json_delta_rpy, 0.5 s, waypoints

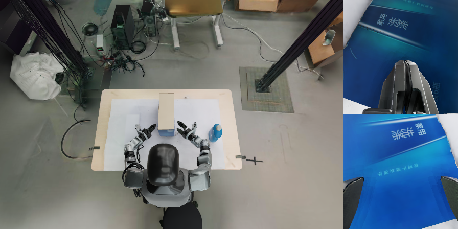R 338 -59 82, 67 72 -19, -25 -3 -97, 82. L 334 93 91, 76 -63 -17, 23 2 97, 0. Camera -17 -9 1191, 37 0 -93, 3 -100 2

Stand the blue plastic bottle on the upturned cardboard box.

{"right": {"position": {"x": -65.0, "y": -71.9, "z": 31.7}, "rotation": {"roll": -31.1, "pitch": -16.1, "yaw": 0.8}}, "left": {"position": {"x": -5.3, "y": 35.4, "z": 84.3}, "rotation": {"roll": 19.1, "pitch": -17.5, "yaw": -10.3}}}
